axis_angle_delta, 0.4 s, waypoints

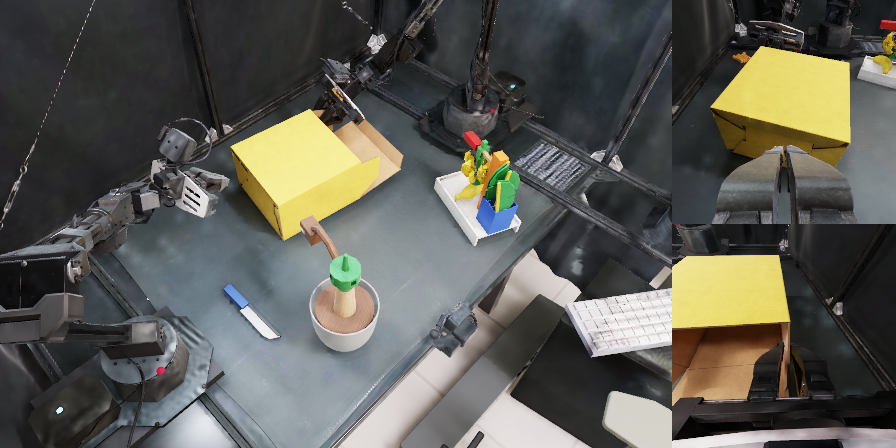R 224 -136 87, 24 86 -46, 97 -24 5, 3. L 146 171 184, 7 -89 -44, -100 -9 2, 0. Camera -510 512 918, 45 -44 -78, -71 -71 0

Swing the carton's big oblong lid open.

right position: -2.5 0.7 2.6; rotation: -0.59 0.19 -0.78 11.6; gripper: 0.0
left position: -1.0 -2.2 3.0; rotation: 0.06 -0.29 -0.96 7.2
